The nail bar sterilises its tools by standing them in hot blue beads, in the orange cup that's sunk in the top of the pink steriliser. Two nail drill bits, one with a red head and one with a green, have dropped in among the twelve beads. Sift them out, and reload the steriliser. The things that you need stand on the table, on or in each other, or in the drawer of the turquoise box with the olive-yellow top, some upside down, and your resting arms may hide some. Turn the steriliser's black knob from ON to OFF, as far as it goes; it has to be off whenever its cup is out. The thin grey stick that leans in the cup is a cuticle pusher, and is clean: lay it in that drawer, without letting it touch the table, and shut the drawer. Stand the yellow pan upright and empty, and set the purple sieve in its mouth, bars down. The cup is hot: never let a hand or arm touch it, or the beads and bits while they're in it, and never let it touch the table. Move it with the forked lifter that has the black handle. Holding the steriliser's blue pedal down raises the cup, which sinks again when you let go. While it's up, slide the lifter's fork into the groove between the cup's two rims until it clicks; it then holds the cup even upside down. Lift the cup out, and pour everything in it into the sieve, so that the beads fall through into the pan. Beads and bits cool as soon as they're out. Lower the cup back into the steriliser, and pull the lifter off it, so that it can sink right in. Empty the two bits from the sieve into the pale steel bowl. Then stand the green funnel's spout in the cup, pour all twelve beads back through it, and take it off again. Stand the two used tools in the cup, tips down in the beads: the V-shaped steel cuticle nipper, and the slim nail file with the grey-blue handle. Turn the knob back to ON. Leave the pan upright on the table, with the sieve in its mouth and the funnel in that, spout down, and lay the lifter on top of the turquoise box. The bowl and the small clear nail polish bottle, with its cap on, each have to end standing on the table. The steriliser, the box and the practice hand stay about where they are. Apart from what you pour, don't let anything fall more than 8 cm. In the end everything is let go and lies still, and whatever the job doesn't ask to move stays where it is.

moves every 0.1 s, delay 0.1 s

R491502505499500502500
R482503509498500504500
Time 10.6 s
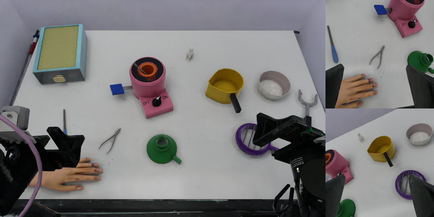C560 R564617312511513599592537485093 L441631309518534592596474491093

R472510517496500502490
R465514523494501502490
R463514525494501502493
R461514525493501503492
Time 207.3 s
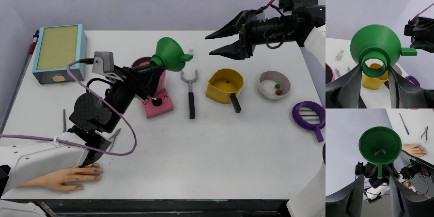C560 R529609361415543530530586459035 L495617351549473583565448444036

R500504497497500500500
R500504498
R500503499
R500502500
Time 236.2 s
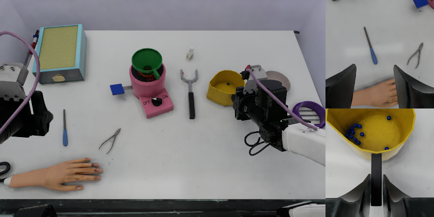C560 R561669355485557581598500518014 L423631324506558582600501492054

R499487507504500501490
R499494504
R499498503
R499499502
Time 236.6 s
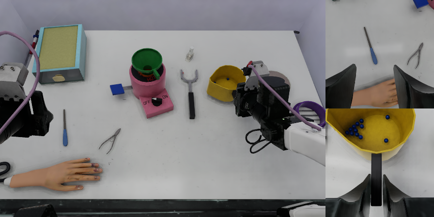C560 R561665356485555582598500518014 L423631324506558582600501492054

hold
hold
hold
hold
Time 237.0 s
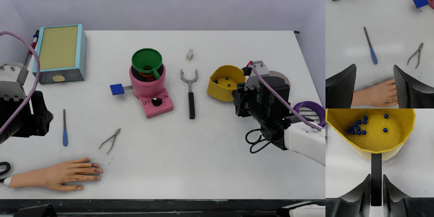C560 R561665356485555582598500518014 L423631324506558582600501492054

hold
hold
hold
hold
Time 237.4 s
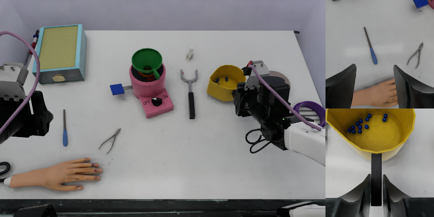C560 R561665356485554583598500518014 L423631324506558582600501492054

hold
hold
hold
hold
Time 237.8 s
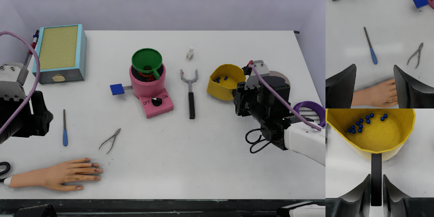C560 R561664356485554583598500518014 L423631324506558582600501492055

hold
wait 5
R500499496499496497490
R500497492498492494490
R499480492501488491490
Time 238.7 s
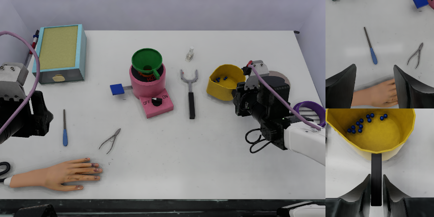C560 R561665357484554583598499519014 L423631324506558582600501492055

R499465492503485489490
R500447493507483489490
R500439494509482488490
R502440492509482487490
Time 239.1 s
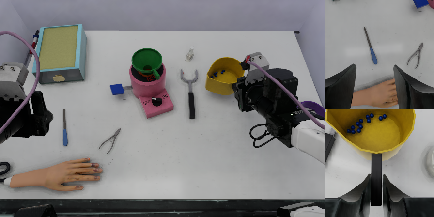C560 R559653357477550584594490532014 L423631324506558582600501492055

R501446490507481486490
R500450491507482486490
R499451494508483486490
R493455499509483486490
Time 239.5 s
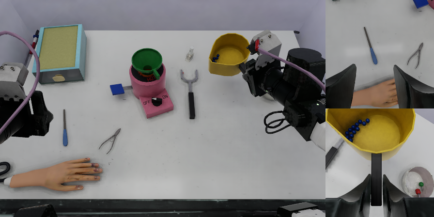C560 R559632359469541586586474544014 L423631324506558582600501492055

R488459503510483486490
R480469509510483486490
R472480515509483486490
R476496512504487489490
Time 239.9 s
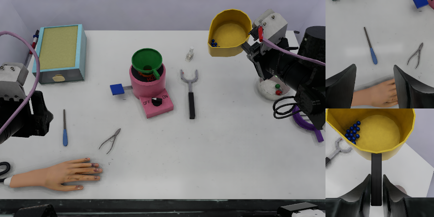C560 R557616363461532586575457550014 L423631324506558582600501492055

R470503513504487489490
R467502515506487490490
R468497516507488491490
R463496520508487491490
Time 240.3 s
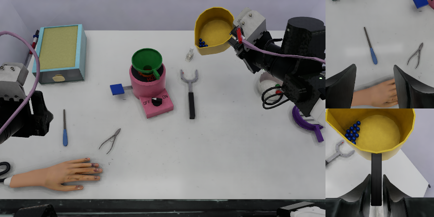C560 R548617368454534582564449557014 L423631324506558582600501492055

R463495522509486491490
R466493520509487492490
R463495520509486492490
R462496520509486491490
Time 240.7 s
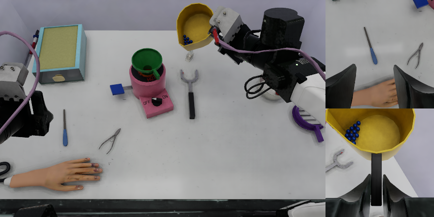C560 R538618375448534578552440561014 L423631324506558582600501493055

R464495518509487492490
R463496519509487492490
R462497519508487492490
R466495518508488493490
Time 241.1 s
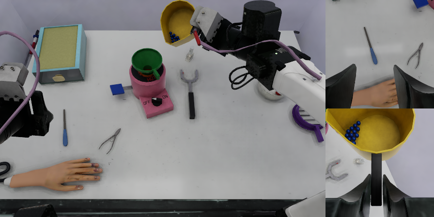C560 R529618381442534574541433562014 L423631324506558582600501492055

R466494518508488494490
R469495514507489494490
R471494513507489495490
R473495510506490495490
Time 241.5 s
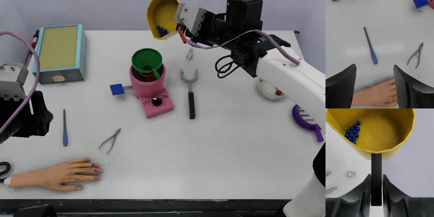C560 R519617390437532571530426560014 L423631324506558582600501493055

R480498504504492496490
R485505501502493496490
R489510497501494496490
R491512497501494496490
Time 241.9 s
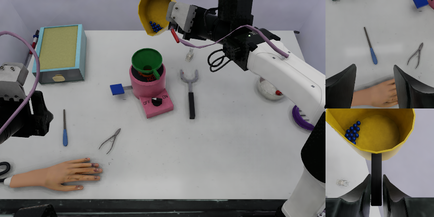C560 R514616393433530568523422558014 L423631324506558582600501493055

R491512497501494497490
R491512497501494497490
R491513497501494497490
R492515497501495497490
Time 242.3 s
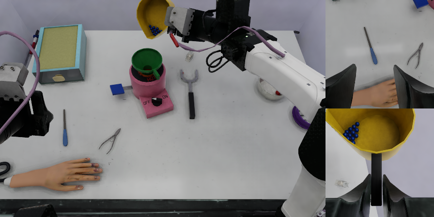C560 R513618394432531566519420557014 L423631324506558582600501493055

R493513496500496498490
R494511496500496499490
R495510494499497499490
R495511494498497499490
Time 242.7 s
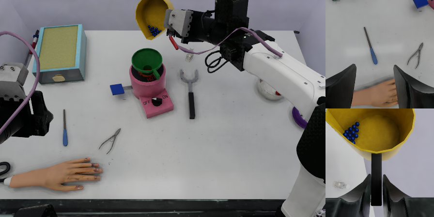C560 R513618394431530566517419556014 L423631324506558582600501493055

R496513494498498499490
R496513494497498499490
R496512494497498499490
R497507495
